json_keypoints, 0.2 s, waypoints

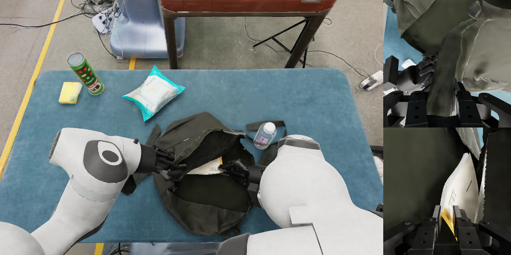R 389 -123 65, 33 77 -55, 46 38 81, 14. L 375 25 207, 3 -72 -69, 79 44 -43, 12. Camera 207 -12 867, 40 0 -92, -3 -100 -1
{"right": {"points": [349.0, -215.4, 130.2, 381.2, -129.7, 50.8, 396.7, -116.8, 78.3]}, "left": {"points": [371.5, 111.9, 289.4, 387.3, 32.1, 199.8, 362.3, 18.2, 213.3]}}

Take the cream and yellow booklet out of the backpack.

{"right": {"points": [342.0, -214.3, 123.6, 383.5, -128.9, 49.6, 391.8, -121.0, 66.0]}, "left": {"points": [371.1, 113.3, 289.2, 382.5, 31.0, 202.1, 366.4, 22.1, 210.8]}}
